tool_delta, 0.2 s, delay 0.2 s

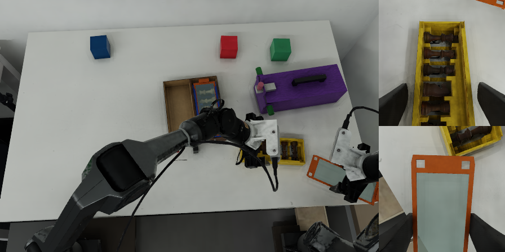R 376 792 174, -16 98 8, 42 -1 91, 64. L 199 816 261, 63 77 -4, -7 1 -100, 82. Camera 853, 0 93 37, 100 0 0

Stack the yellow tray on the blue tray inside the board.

R500500500500500500459 L500500500500500500460
